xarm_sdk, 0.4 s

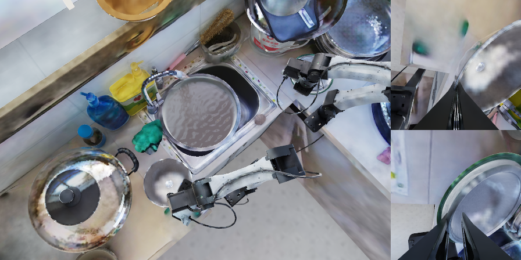R 146 -213 75, 6 -29 -96, 28 -91 29, 24. L 109 434 88, 22 11 -97, 88 39 25, 3. Camera 47 451 1167, 21 -17 -96, -63 -77 0
right.set_servo_cartesian([145.8, -212.7, 75.0, 162.9, 1.3, 16.7])
right.set_gripper_position(205)
left.set_servo_cartesian([109.3, 434.0, 88.0, 165.4, -0.7, 114.2])
left.set_gripper_position(28)

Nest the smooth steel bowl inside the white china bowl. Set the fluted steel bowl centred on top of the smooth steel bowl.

right.set_servo_cartesian([149.0, -195.2, 148.2, 163.9, -2.7, 16.0])
right.set_gripper_position(267)
left.set_servo_cartesian([157.9, 325.8, 156.4, 159.4, 1.5, 105.1])
left.set_gripper_position(0)
